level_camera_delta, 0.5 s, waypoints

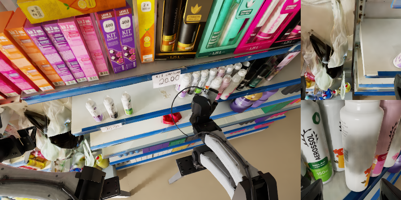R 285 624 425, 49 26 83, 86 0 -51, 63. L -426 453 169, -21 56 80, 96 -1 26, 98. Camera 707, 0 84 54, 100 0 0

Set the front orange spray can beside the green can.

R523501528499519499501 L500500500
